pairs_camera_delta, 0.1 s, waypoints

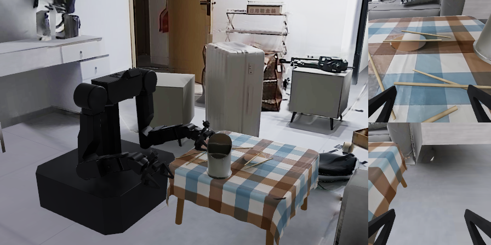R -83 256 1644, 79 51 -35, -54 31 -78, 99. L 158 126 1993, 78 51 -37, -56 29 -77, 99. Base. Camera 845, 0 -94 -34

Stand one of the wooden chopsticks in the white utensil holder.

base forward=+2 left=+1 turn_left=-0.3
